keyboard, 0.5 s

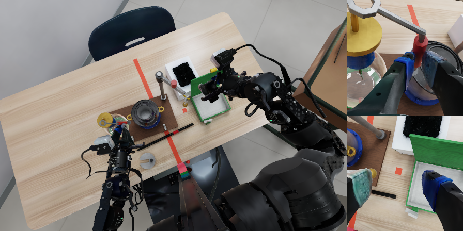R 108 523 211, -47 79 39, 80 20 56, 45. L -176 586 80, -7 32 95, 95 -28 16, 10. Camera 770, 0 98 20, 100 0 0

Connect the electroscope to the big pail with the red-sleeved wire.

R> d37 f28 w43 i3 e9 l8 L> a9 f3 w15 k6 q11 l5 x10
